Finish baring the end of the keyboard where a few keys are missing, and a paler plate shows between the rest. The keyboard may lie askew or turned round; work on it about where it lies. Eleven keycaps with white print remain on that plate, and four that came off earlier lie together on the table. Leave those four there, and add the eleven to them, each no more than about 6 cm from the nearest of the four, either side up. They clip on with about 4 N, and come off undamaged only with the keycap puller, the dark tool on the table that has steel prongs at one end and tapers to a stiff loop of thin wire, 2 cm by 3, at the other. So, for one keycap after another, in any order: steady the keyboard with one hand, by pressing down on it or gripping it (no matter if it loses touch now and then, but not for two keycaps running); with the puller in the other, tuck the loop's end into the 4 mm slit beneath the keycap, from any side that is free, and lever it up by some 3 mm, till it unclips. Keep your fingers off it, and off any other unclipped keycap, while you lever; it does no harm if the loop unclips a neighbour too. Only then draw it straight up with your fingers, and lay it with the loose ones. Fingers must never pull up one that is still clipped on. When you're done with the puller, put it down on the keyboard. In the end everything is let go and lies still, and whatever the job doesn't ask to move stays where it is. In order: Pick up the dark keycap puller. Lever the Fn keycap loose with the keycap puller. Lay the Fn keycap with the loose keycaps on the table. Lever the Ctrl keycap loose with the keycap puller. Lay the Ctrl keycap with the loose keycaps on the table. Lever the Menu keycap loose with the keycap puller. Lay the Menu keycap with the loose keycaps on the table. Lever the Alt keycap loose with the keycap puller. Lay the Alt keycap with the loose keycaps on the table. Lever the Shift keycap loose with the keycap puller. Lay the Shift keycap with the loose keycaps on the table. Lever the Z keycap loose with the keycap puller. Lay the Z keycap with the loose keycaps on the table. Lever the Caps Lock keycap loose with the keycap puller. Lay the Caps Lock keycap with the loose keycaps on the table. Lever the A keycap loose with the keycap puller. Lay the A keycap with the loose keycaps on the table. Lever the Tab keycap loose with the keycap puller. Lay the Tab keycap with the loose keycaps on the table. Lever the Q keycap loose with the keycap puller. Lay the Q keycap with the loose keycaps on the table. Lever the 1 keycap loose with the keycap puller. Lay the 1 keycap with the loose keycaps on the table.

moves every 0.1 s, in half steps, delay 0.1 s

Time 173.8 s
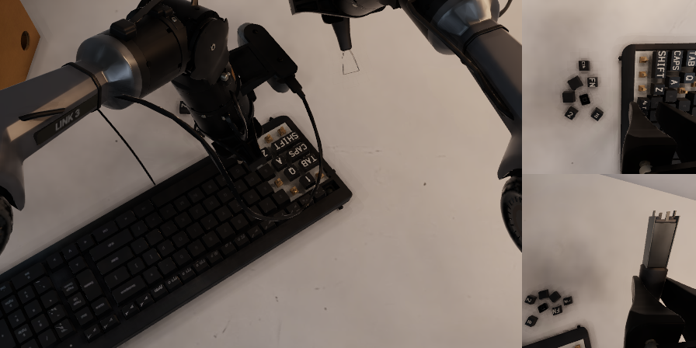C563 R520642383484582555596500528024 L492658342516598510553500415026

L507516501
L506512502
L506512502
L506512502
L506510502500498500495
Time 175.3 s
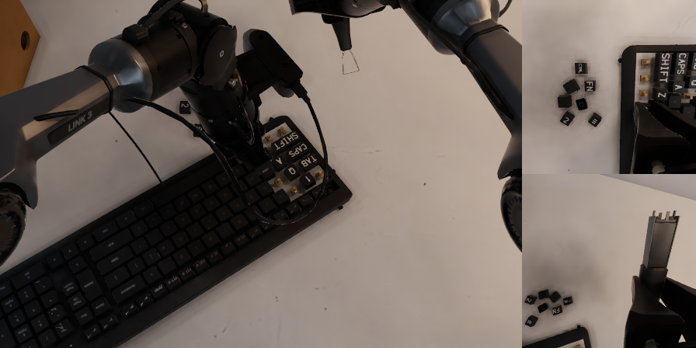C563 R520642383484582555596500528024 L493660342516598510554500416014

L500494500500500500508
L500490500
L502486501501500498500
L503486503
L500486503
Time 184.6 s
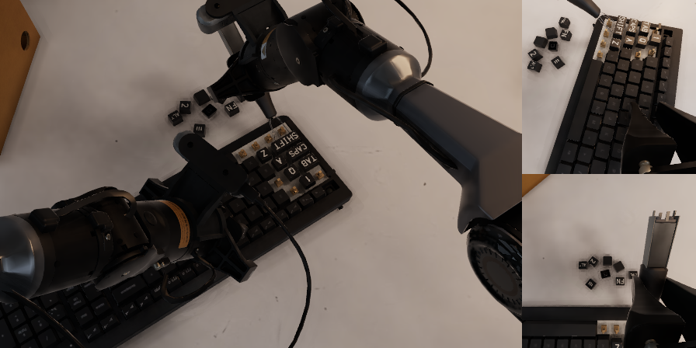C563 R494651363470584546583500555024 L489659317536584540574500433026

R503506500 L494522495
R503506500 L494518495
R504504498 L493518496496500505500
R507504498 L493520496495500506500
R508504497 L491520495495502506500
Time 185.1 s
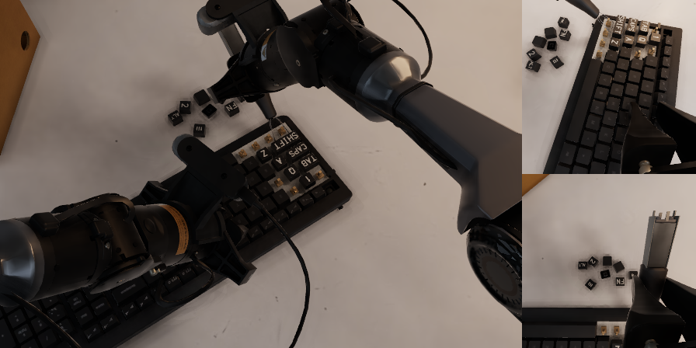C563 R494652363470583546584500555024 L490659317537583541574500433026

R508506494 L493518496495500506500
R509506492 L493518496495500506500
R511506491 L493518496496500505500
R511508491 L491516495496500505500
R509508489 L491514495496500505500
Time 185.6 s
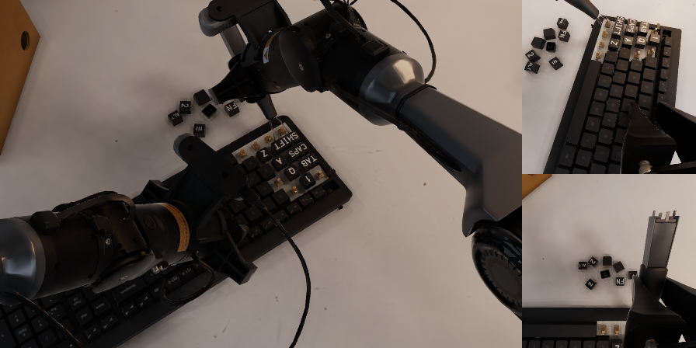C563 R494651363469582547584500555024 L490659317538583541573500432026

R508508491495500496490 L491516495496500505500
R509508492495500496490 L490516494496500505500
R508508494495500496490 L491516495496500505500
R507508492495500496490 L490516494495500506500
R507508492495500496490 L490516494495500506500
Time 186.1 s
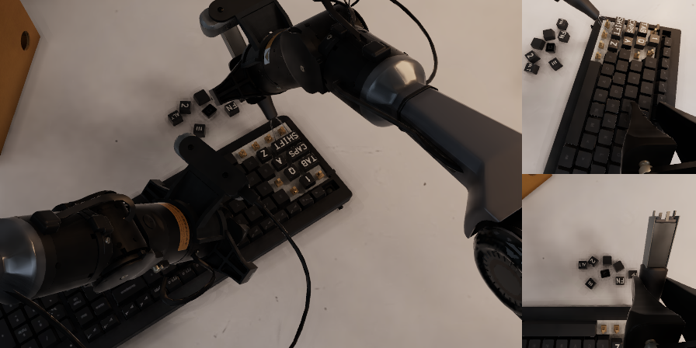C563 R494651363469582547584500555024 L490659317538583541573500432026

R507508492 L490516494495500506500
R505506494 L490516494495500506500
R504506495 L490516494495500506500
R503504497 L490516494496498505500
R501504498 L490516494496498505500
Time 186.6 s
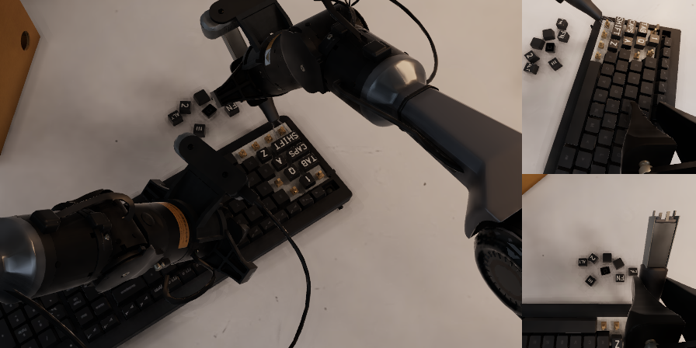C563 R495652362470583546584500555024 L490659317538583541573500432026

L491516492495498506500
L491516492495500506500
L491516492495500506500
L492514493498500506500
L492514493496500505500
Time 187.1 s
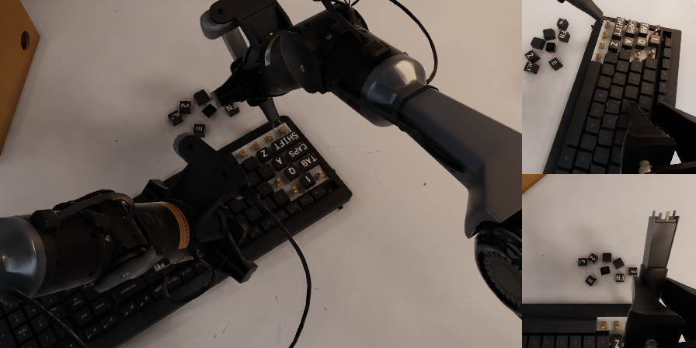C563 R495652362470583546584500555024 L490659318538583541574499432026

L491514492496500505500
L491514492495500506500
L491514492495500506500
L491514492496500507500
L492514493496500505500
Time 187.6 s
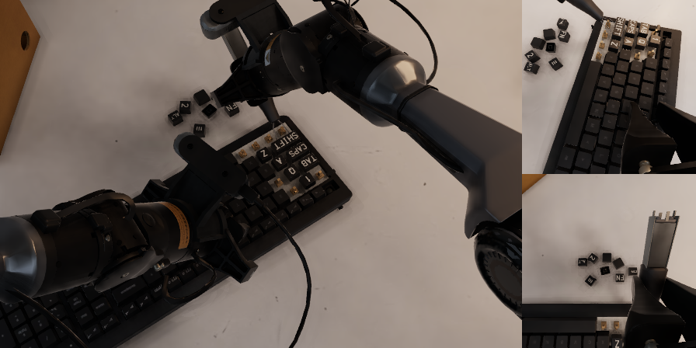C563 R495652362470583546584500555024 L490659318538583541574499432026

L492514493496500505500
L492514493498502506500
L491514492498500506500
R507502504492500512490 L491514492495500506500
R512500508483500522490 L491514492495500506500
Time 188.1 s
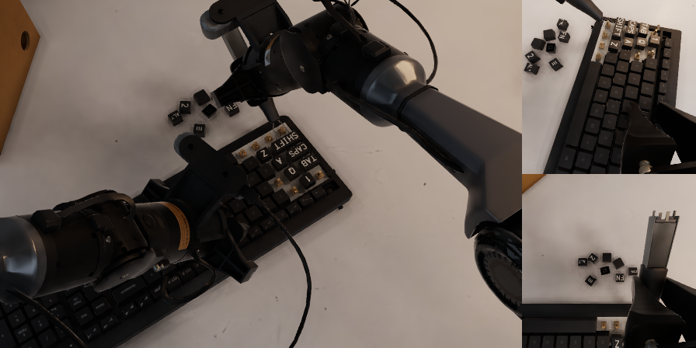C563 R495652362470583546584500555024 L490659318538583541574500432026

R516500512477500533490 L491514492495500506500
R518500513475500537490 L491514492496500505500
R512502511482498527490 L491514492496500505500
R506502505490498515490 L491514492496500505500
R493500502504498493490 L491514492495500506500
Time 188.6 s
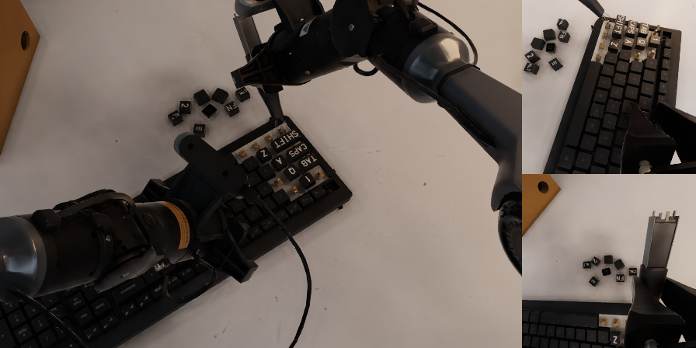C563 R497651363454581536582523552024 L490659318538583541574499432026

R486498501514498478490 L489514491495500506500
R480498504521500468490 L491514492496500507500
R476494506526500464490 L491514492496500505500
R482492508520500475490 L491514492496500505500
R489490509512502489490 L491514492496500505500
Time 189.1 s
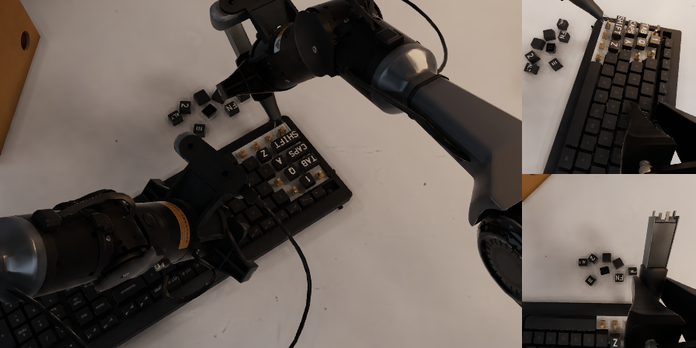C563 R495652362468585543583504555024 L490659318538583541574499432026

R491486511506502500490 L491514492495500506500
R492482512505502504490 L489514491495500506500
R494476510506500505490 L489514491496500507500
R494468510506500505490 L491514492498500506500
R492458509508500507490 L495506496496500505500
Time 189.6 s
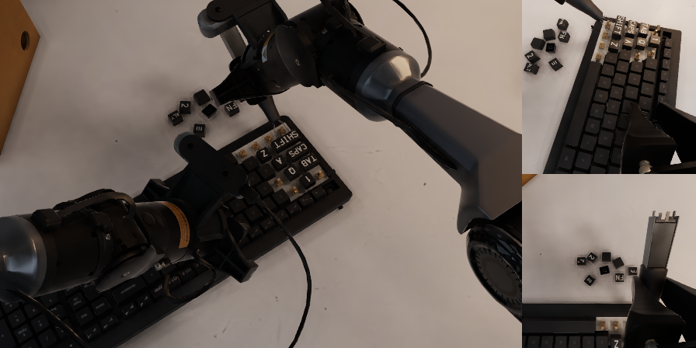C563 R495652362472585544584499555024 L490659318539583541574499432026

R492446509508502507490 L497496500496500505500
R503438518509504508490 L500486503496500505500
R512428526512506508490 L503474505
R535432542512510508490 L511468523495504509500
R557436556512516508490 L519464538492510512500
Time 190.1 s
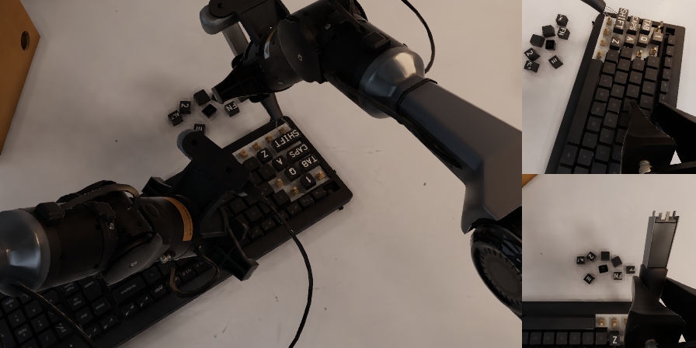C563 R496650362472585544584499554024 L490659317535586538573500432026

R569442564512518508490 L527460551491514511500
R572442563513520509490 L530462556492514509500
R568440562513518509490 L531468559491514511500
R565440560515518510490 L529472558491514511500
R569442558515518510490 L531474559491514511500
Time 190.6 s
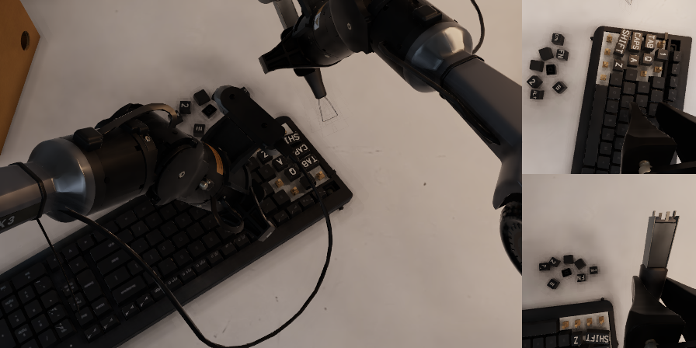C563 R512649370479586547590498544024 L494657326528593526566501425026

R569444555516518509490 L529474558491514511500
R564446551515516508490 L528474556492512509500
R542446543513512509490 L520474541496508505500
R534448538513510509490 L518476534497506503500
R531448535515508508490 L516478533497506503500
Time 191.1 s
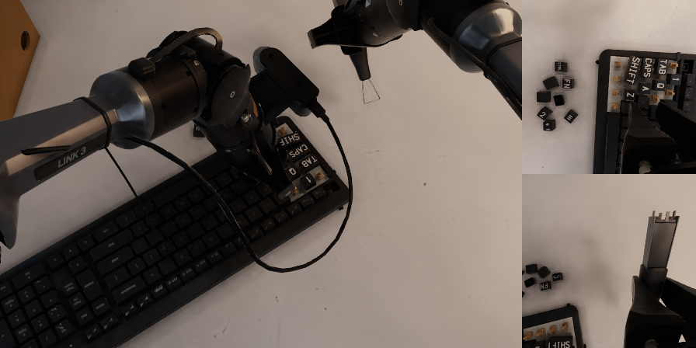C563 R526648376484586549594498534024 L499657335520597515559500419026

R526452534515508508490 L516478533499506502500
R525452532515508508490 L513478530502504501500
R519452530515506508490 L512476526502504501500
R515452529515506508490 L511476523
R513454528515506508490 L509474524503504500500
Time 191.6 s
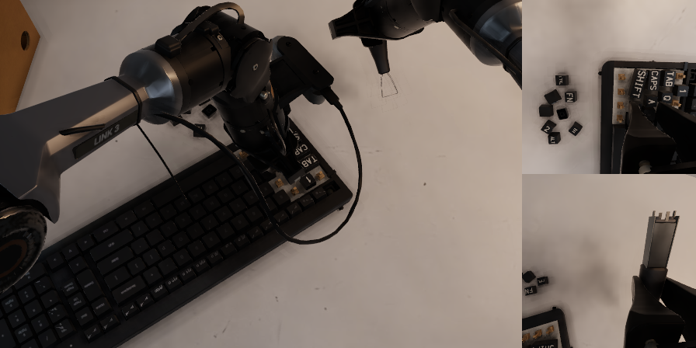C563 R532648378487586550596498529024 L501659339516598510556499417026

R512454529515504508490 L509474524
R512454529515504508490 L507474525504504498500
R510454528515504508490 L506474524
R504454525515504508490 L504472520
R497454524515502508490 L504472517505500497500
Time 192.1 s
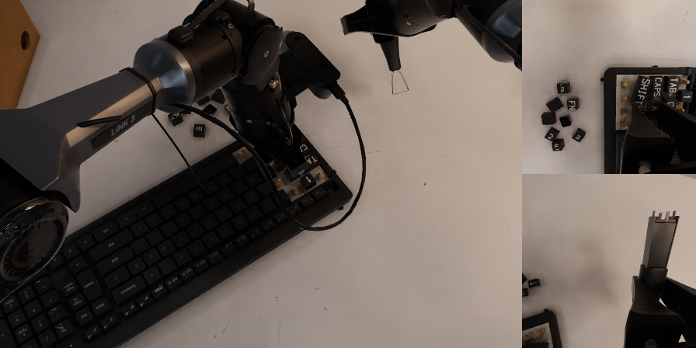C563 R536648379488586550596498527024 L502659341515599507554498416026

R494454524515502508490 L504472514505500497500
R494454524515502508490 L504472514507500495500
R494454524515502508490 L504472514507500495500
R493454523515502508490 L502474513507500495500
R494458522515502508490 L502476510505500497500
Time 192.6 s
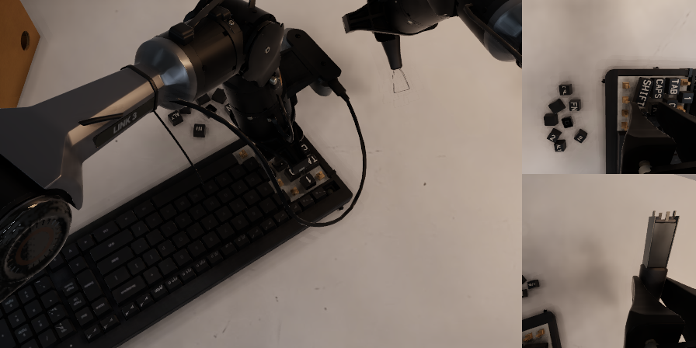C563 R536647380488585551596498527024 L502659342515599507554498416026

R495466517510502506490 L503482505
R496478510507500504490 L503488503
R499490504 L500494500
hold
hold
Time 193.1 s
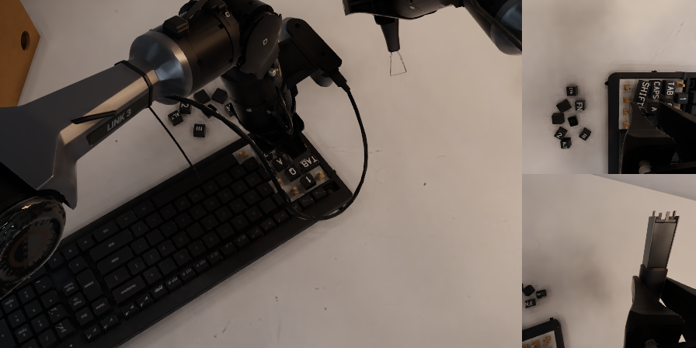C563 R535642383485582556597500526024 L503656343516598510554499416026

hold
hold
hold
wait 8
L492488479508490494500
L480474459516482488500
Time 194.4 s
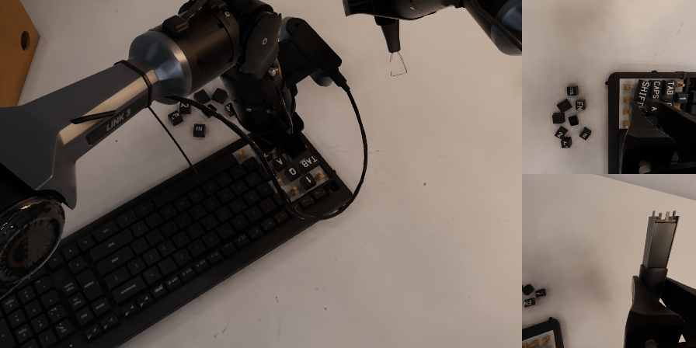C563 R535642383485582556596499526024 L502656342516598510554499416026

R478498491500496500490 L477476445523476480500
R457498486499492502490 L475482443527474476500
R432498477499486502490 L475494446525476474500
R413498469500482500490 L474502448521480476500
R414498467500482500490 L479504457517484478500
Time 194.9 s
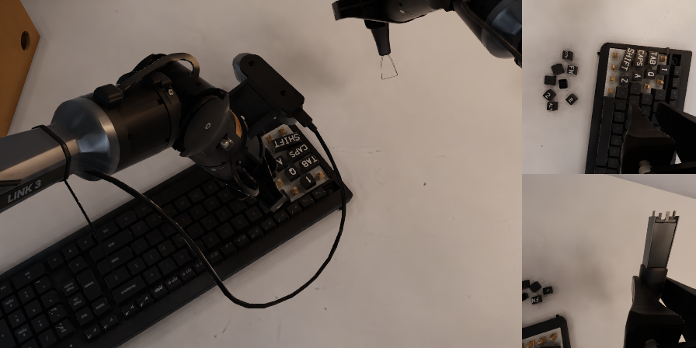C563 R530642381483582555595500530024 L495653329524594525566504425026

R416498466500482500490 L480508453516486476500
R417500464500484500490 L483512447517486475500
R426502466500484500490 L484514449514488475500
R424502462501484498490 L494508471510492482500
R421502460501484498490 L502500491506496490500
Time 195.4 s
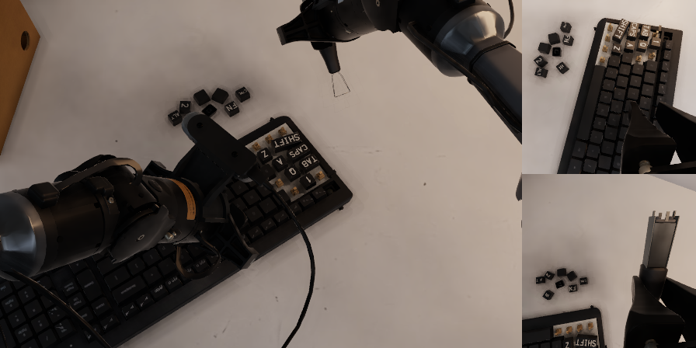C563 R514643374476582552591501541024 L489655318533587536572502431026

R427502462501484498490 L507494501504496493500
R433502465501486498490 L506496502502498494500
R446504468501488498490 L506498502
R454504473501490498490 L506500502
R465504477501490498490 L504500501
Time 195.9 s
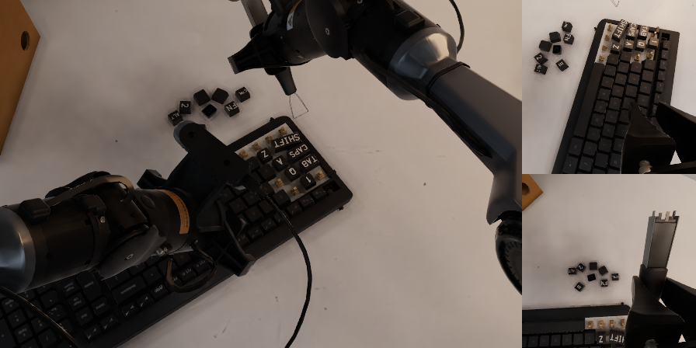C563 R500644366471582549586501551024 L489655317535585539573501432026

R469502481501492498490
R474502485501494498490
R481500488
R487504494
R491512498
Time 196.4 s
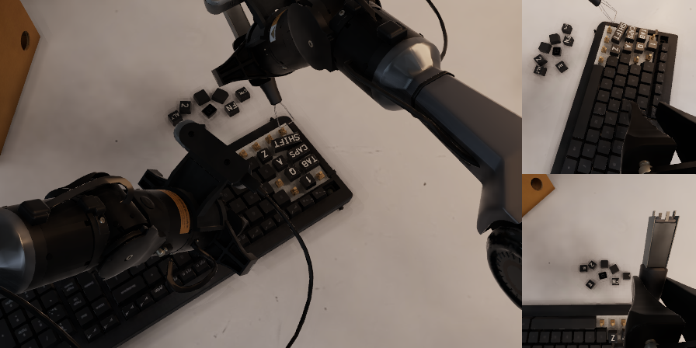C563 R495644363469582548584501554024 L490655318536585539574500432026

R496514499500498497490
R497518500
R496522499
R496522499
R496520499
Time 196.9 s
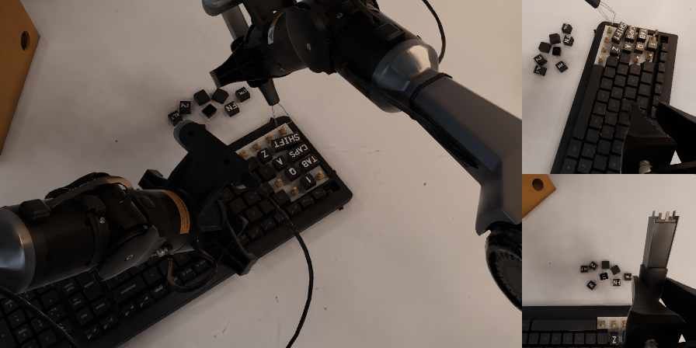C563 R495644364468582548584501554024 L490655318536585539574500432026

R497518497
R497518497
R497516497
R497516497
R497514497
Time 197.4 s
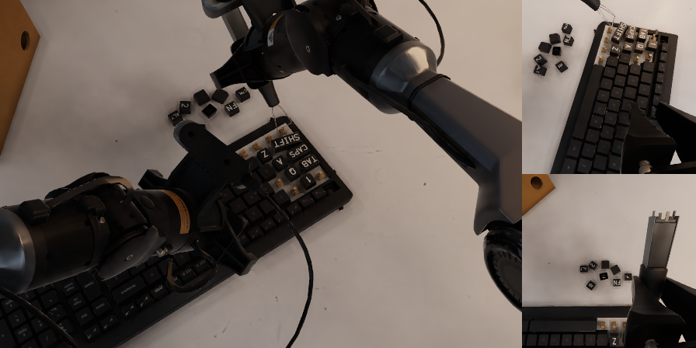C563 R495645364468582548584501554024 L490655318536585539574500432026

R498508499
hold
hold
hold
hold
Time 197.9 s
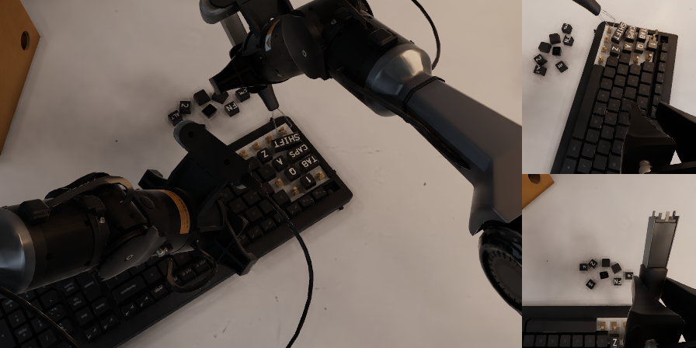C563 R495647363469583547584500554024 L490655318536585539574500432026

R498510499498500499490 L501512498
R498518499 L501526498
R498516499 L501524498
R497516500497500497490 L500524497
R499518502 L498522496
R499512502 L498516496
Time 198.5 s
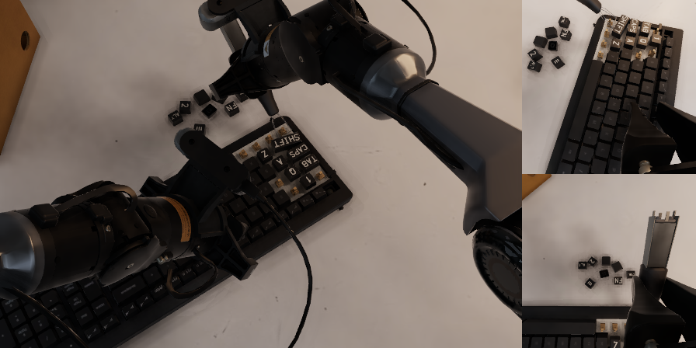C563 R494650363470583546584499555024 L490658317536585539574500433026

R500506500 L497516495
R499500502 L495518493
R499500502 L494520492
R500502500 L492520491
L491520492498502506500
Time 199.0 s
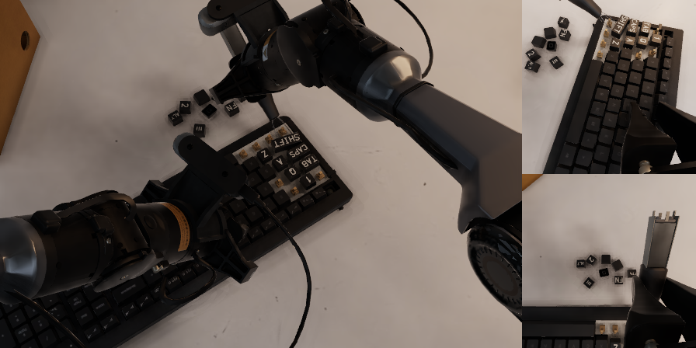C563 R494652363471584546584499555024 L490659317538583541574499433026

R501504498 L489520491496502507500
R503504497 L489520491496502507500
R504504493 L489520491495502506500
R505504491 L489520491495502506500
R506504490 L489518491496502507500
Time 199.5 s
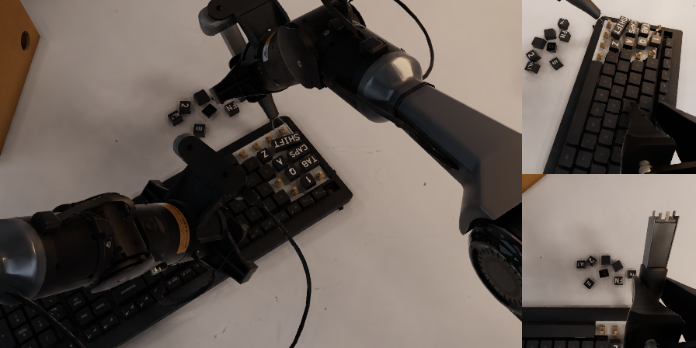C563 R494652363470583546584499555024 L490659317538583541574500432026

R506506490 L491518492495500506500
R506506490 L491518492495500506500
R506506490 L491516492495500506500
R506506490 L491516492495500506500
R506506490 L491516492495500506500
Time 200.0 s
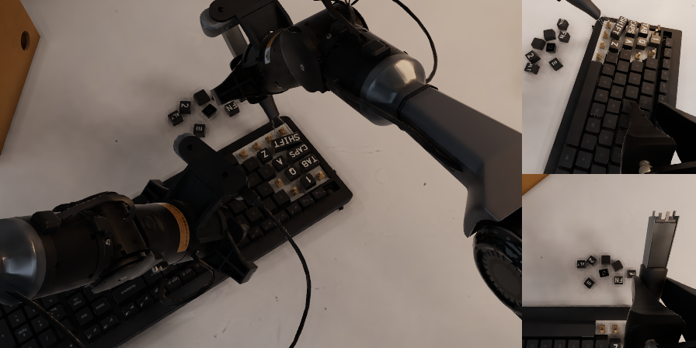C563 R495651363470583547584499555024 L490659317538583541573500432026

R505508491 L491516492495500506500
R504506493 L491516492495500506500
R502506494 L491516492495500506500
R504506495 L491516492495500506500
R504506495 L492516493496500505500
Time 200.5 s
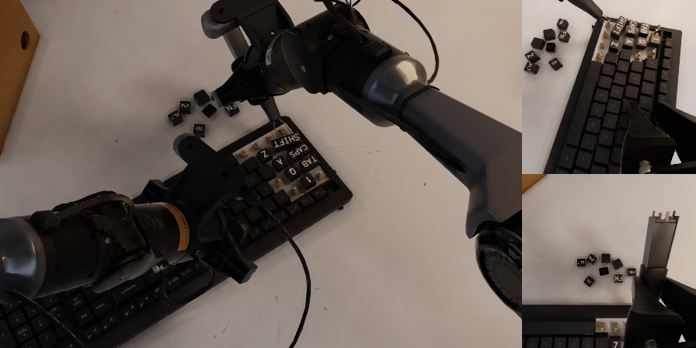C563 R495651362470583547584499555024 L490659317539583541573499432026

R503504497 L492514493496500505500
R503504497 L491516492495500506500
R501504498 L491516492495500506500
R501504498 L491516492496500507500
R501504498 L491516492496500507500
L491516492495500506500
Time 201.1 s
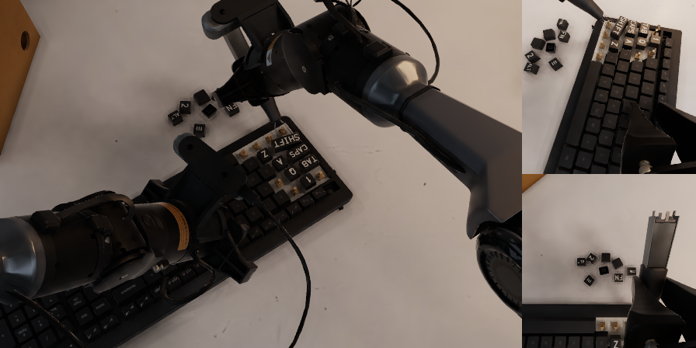C563 R495651362470583547584499555024 L490659317539583541573500432026

L491514492496500505500
L492514493496500505500
L491516492495500506500
L491516492495500506500
R503502503492500509490 L491516492495500506500
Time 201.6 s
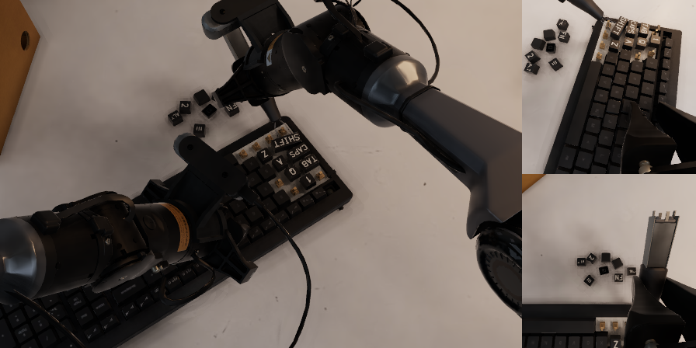C563 R495652362470583547584499555024 L490659318539583541573500432026

R509502505487500518490 L491516492495500506500
R508500507486500522490 L491516492495500506500
R509500508482500527490 L491516492495500506500
R511502509479500530490 L491514492495500506500
R508502507483498525490 L491516492496500507500
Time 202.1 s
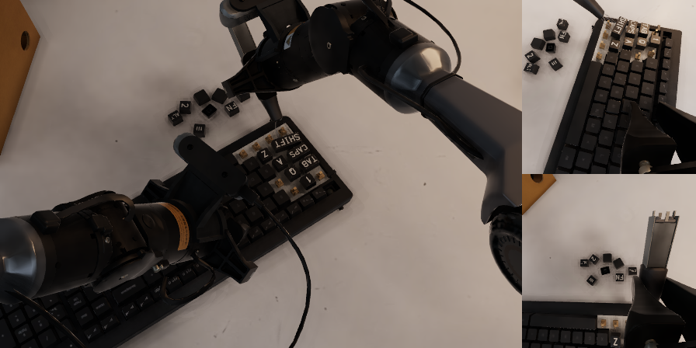C563 R496651363460583540583514554024 L490659318539583541573499432026

R505502504490498515490 L492514493498500506500
R500504503495498506490 L492514493496500505500
L491514492496500505500
L491516492495500506500
L491516492495500506500
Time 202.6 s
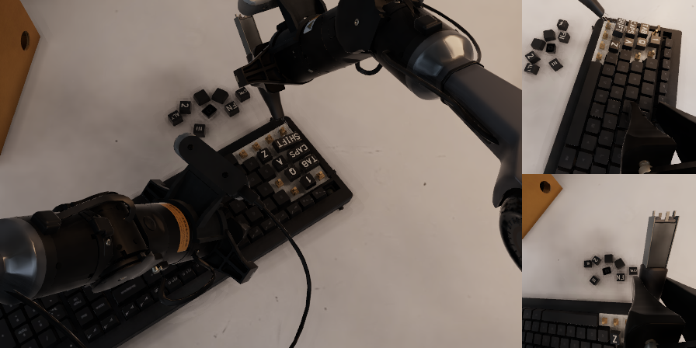C563 R497651363453581535581524553024 L490659318539582541573500432026

L489516491495500506500
L491516492495500506500
L491516492495500506500
L491516492495500506500
L491516492495500506500
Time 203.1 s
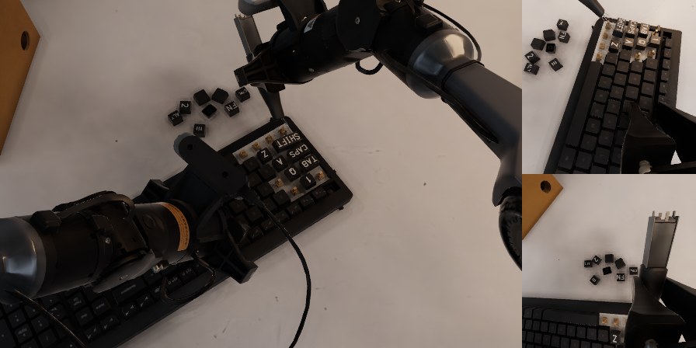C563 R497651363453581534581525553024 L490659318539582541573499432026

L491516492495500506500
L491514492495500506500
L491514492496500507500
L491514492498500506500
L491514492496500505500
